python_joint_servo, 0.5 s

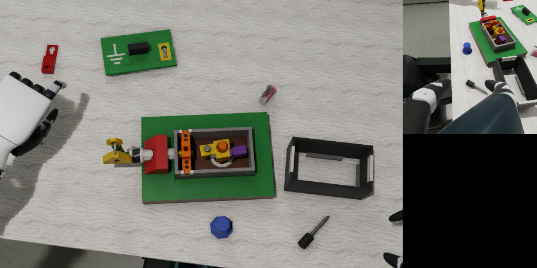R joints -119 -95 133 -28 51 3 3, 352 -258 225, 8 79 -61, 99 -11 -1, 47, tips -6 59 202, 1 119 199, -12 80 139, -35 88 135, -57 99 133. L joints -32 56 -34 3 56 -4 12, 539 304 118, 57 -25 -78, 72 -31 63, 44, tips -16 74 181, -7 170 173, 5 111 123, 28 117 119, 51 127 115. Camera 196 -3 1006, 33 5 -94, 14 -99 0
right.servo_j([-2.072, -1.656, 2.313, -0.497, 0.884, 0.051, 0.058])
right.gripper.move(0.047)
right.move_thumb(-0.006, 0.059, 0.202)
right.move_index(0.001, 0.119, 0.199)
right.move_middle(-0.012, 0.080, 0.139)
right.move_ring(-0.035, 0.088, 0.135)
right.move_little(-0.057, 0.099, 0.133)
left.servo_j([-0.552, 0.974, -0.586, 0.046, 0.971, -0.075, 0.207])
left.gripper.move(0.044)
left.move_thumb(-0.016, 0.074, 0.181)
left.move_index(-0.007, 0.170, 0.173)
left.move_middle(0.005, 0.111, 0.123)
left.move_ring(0.028, 0.117, 0.119)
left.move_little(0.051, 0.127, 0.115)

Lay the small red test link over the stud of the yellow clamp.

right.gripper.move(0.050)
left.servo_j([-0.661, 0.975, -0.702, 0.215, 1.301, -0.109, 0.352])
left.gripper.move(0.050)
